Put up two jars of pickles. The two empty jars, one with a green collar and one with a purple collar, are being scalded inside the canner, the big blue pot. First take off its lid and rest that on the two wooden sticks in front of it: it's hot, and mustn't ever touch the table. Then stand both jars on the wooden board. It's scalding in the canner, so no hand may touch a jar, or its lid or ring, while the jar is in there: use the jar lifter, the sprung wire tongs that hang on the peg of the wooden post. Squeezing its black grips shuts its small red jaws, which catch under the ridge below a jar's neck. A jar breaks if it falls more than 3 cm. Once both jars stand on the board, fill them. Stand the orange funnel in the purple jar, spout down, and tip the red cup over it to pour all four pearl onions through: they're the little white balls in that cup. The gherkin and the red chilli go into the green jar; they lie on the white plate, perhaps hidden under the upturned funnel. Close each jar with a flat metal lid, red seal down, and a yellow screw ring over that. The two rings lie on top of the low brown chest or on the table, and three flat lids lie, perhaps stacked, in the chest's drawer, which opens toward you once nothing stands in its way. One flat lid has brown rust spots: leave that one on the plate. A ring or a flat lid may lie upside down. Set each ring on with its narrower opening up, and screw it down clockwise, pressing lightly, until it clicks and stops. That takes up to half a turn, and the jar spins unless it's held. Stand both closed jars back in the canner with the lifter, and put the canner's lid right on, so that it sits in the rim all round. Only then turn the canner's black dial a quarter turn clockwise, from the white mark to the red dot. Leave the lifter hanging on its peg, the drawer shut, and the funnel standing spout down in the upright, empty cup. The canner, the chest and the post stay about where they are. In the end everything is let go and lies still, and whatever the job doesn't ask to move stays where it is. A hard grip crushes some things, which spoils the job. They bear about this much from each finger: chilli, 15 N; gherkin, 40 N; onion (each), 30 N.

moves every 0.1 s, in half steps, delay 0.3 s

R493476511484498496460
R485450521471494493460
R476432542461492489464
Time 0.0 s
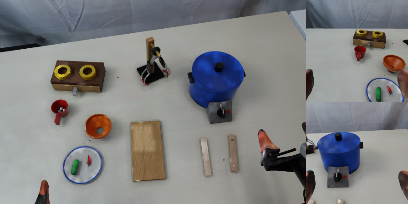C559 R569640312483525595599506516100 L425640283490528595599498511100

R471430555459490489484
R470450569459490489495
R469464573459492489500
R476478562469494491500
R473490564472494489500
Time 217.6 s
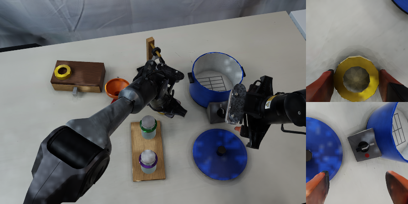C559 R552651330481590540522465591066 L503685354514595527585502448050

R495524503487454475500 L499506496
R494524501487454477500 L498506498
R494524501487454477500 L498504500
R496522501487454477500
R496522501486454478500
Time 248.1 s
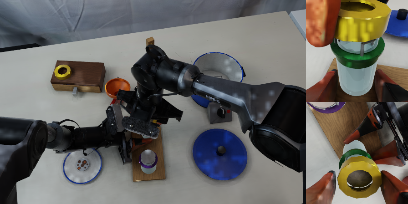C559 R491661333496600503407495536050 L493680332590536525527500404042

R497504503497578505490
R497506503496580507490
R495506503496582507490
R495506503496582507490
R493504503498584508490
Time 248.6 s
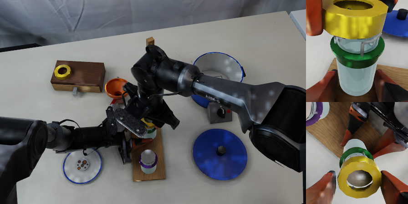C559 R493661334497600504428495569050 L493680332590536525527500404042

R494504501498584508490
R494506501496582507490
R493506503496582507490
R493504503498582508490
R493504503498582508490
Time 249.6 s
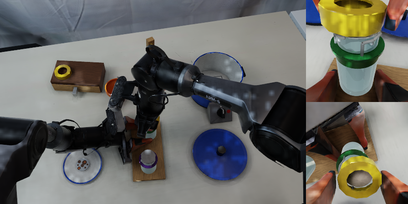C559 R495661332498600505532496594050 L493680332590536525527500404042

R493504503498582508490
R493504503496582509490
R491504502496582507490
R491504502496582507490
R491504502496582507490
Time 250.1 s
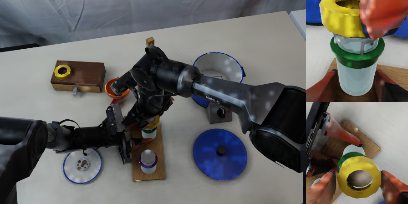C559 R495661330498600506578498562050 L493680332590536525527500404042

R491506502496582507490
R491506502496582507490
R491506502496584507490
R491508502496584507490
R491508502496582507490
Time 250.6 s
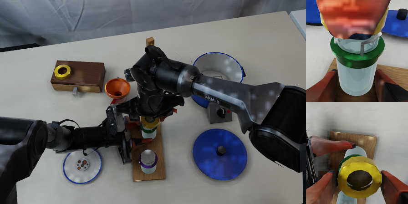C559 R494661330498600506599501511050 L493680332590536525527500404042

R491508502496582507490
R491508502496582507490
R491508502496582507490
R491506502496582507490
R493508503496582507490
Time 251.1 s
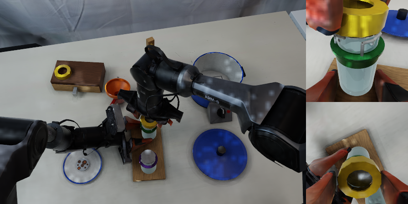C559 R493661329499600506590504456050 L493680332590536525527500404042

R493508503497556505490
R491508502499532504490
R491508502499510504490
R491508502
R500500500500500500490
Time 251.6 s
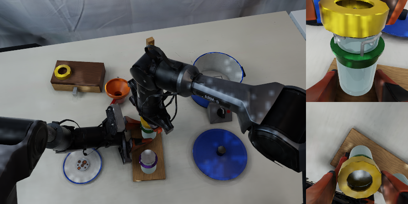C559 R491661329499600505557505418050 L493680332590536525527500404042

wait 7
R500500500500484500490
R500500500500468498490
R500500500501456496490
R500500500501452496490
R502500500501450496490
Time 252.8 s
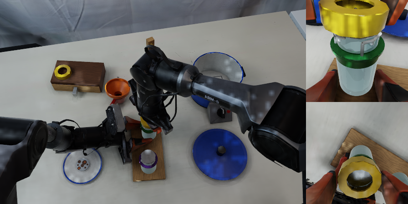C559 R491661329499600505559505419050 L493680332590536525527500404042

R504498501501448494490
R506500501501448494490
R506498501501450494490
R507498504501450494490
R508498502501448494490
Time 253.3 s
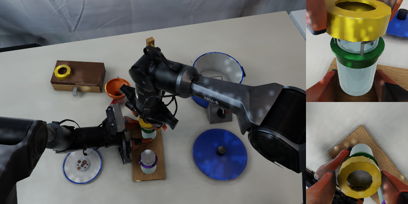C559 R491661328498600506584505445050 L493680332590536525527500404042

R508494502501454494490
R508492502501460494490
R508486502501466496490
R508482502503468497490
R507482504505462497490
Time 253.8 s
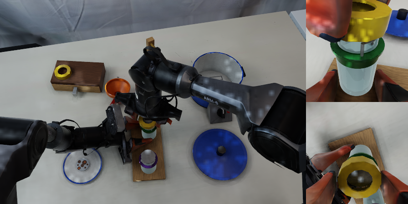C559 R492661329497600506596504472050 L493680332590536525527500404042

R505480503507454497490
R506478501507448495490
R506476501509448498490
R503476503509446498490
R502474502508446500490
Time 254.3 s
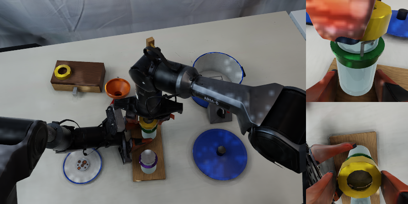C559 R493661329498600506600502498050 L493680332590536525527500404042

R500474502510446500490
R500474502510446500490
R500474502510446500490
R500474502510446500490
R500474502510446500490
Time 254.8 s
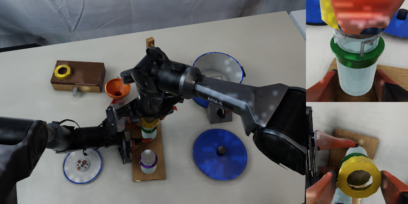C559 R494660329496600508595501533050 L493680332590536525527500404042

R500476502510446500490
R498476502510446500490
R498474502510446500490
R498476502508464500490
R500478502506480501490
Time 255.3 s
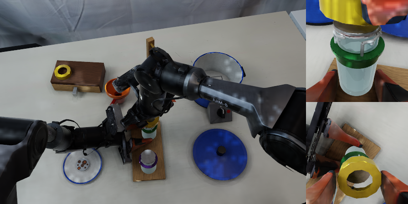C559 R494659330494599510577498564050 L493680332590536525527500404042

R500480502503492503490
R500480502
R500480502
R500480502
R500482500
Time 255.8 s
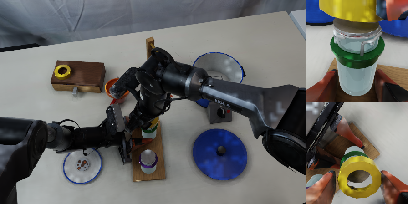C559 R494659330492599511563497577050 L493680332590536525527500404042

R500490500
R500496500
hold
R500496500502484498490
R502494502503468497490
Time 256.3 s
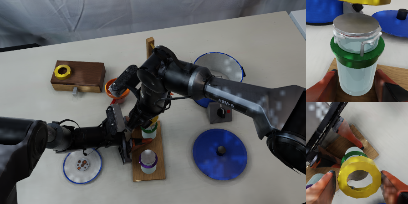C559 R494656331491599512562496578050 L493680332590536525527500404042

R502494502505456497490
R502494502505452497490
R502494500505452497490
R502498500505452497490
R500502500503450497490
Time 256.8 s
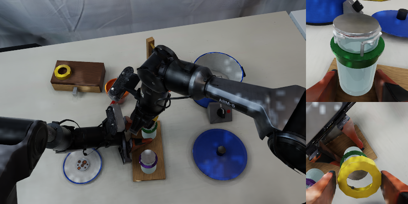C559 R494656331490599512547494588050 L493680332590536525527500404042

R498504500503450497490
R498506502501452496490
R498508502501452496490
R498508502501452496490
R498510500499452494490
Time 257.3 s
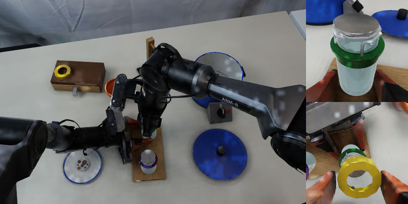C559 R494655332489599511513490599050 L493680332590536525527500404042

R498512500499452494490
R500514500500452492490
R500514500500452492490
R500514500498452491490
R500514500498450491490
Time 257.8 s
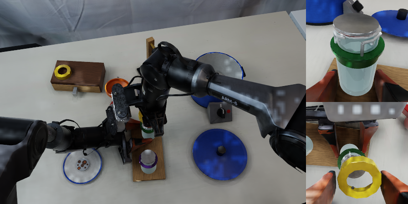C559 R493655333487599510478488597050 L493680332590536525527500404042

R500514498498450491490
R502514498498452491490
R502514498498452491490
R501514496498452491490
R499514496498450491490
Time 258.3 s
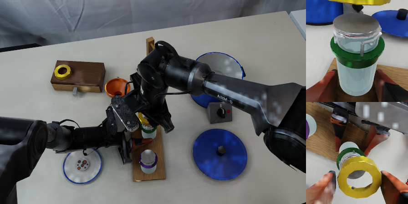C559 R492656333489599507444488582050 L493680332590536525527500404042

R499514496498450491490
R499514496498450491490
R499514494498450491490
R499514494498450489490
R501512494498466491490
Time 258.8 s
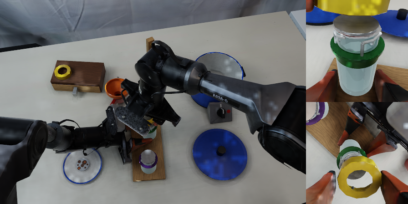C559 R491657334492600505419490557050 L493680332590536525527500404042

R503510495497484493490
R503508497497496497490
R503508497
R503508497
R501508496
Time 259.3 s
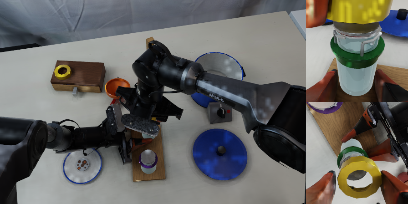C559 R490658333493600504407492536050 L493680332590536525527500404042

R501508496
R500506498
hold
hold
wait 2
R504504499502500498490
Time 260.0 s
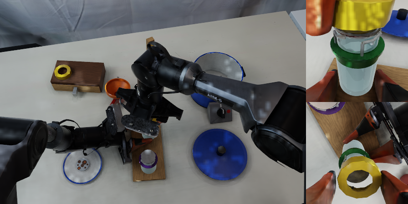C559 R491659333495600503407494536050 L493680332590536525527500404042

R506508499
R506508501
R506506501
R503506503
R503508503
R502510502
R501512504
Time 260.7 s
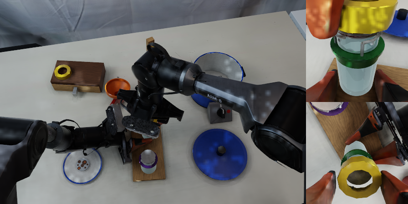C559 R491660332496600502407495536050 L493680332590536525527500404042

R501512504
R501512504
R501510504
R501508504
R502508502
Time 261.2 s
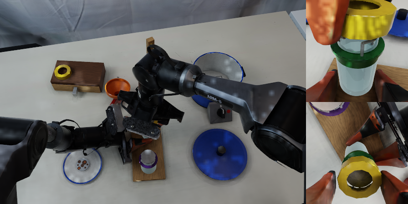C559 R491661332496600502407495536050 L493680332590536525527500404042

R502508502
R502508502
R502506502
hold
hold
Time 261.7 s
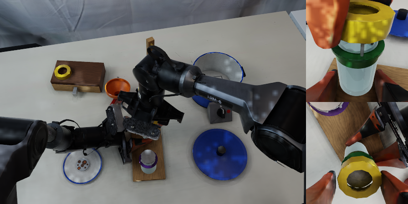C559 R491662332495600502407495536050 L493680332590536525527500404042

hold
hold
R500500502500516500490
R500502502498532502490
R500502502497554503490
R500504502495568505490
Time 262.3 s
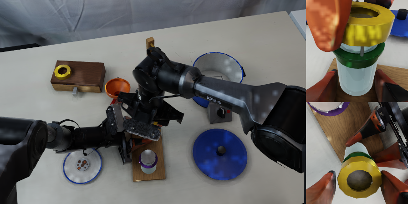C559 R491662332496600503407495536050 L493680332590536525527500404042

R500504502495578505490
R500504502495582505490
R500504502495584505490
R500506502495584505490
R500506500495582505490
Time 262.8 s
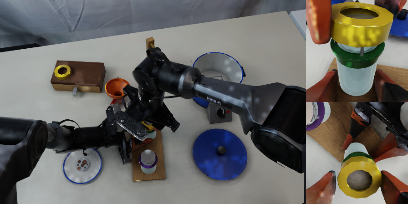C559 R492662332495600504428494569050 L493680332590536525527500404042

R500506500495582505490
R500506500495580505490
R500506500495580505490
R500506500495582505490
R500504500495582505490
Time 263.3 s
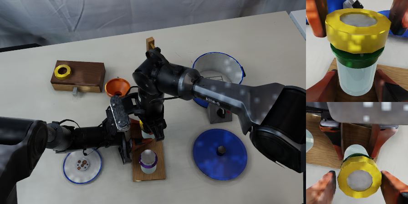C559 R493664332495600504477495597050 L493680332590536525527500404042

R500504500495582505490
R500506500495582505490
R500506500495584505490
R500506500495584505490
R500506500493582505490
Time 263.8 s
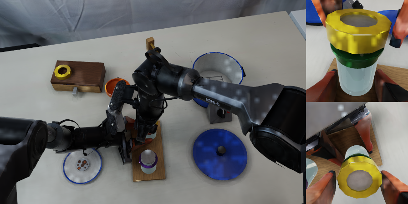C559 R494664331495600505532497595050 L493680332590536525527500404042

R500506500495582505490
R500500500500500500490
R500500500500500500490
hold
hold
